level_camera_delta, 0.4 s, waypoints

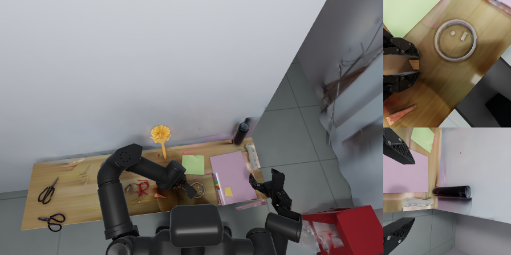R 340 1134 307, -19 57 80, 98 1 22, 108. L -87 1336 273, 0 100 0, -70 0 -72, 34. Camera 1353, -1 90 44, 100 1 0

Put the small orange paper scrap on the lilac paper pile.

L499503500500500500499
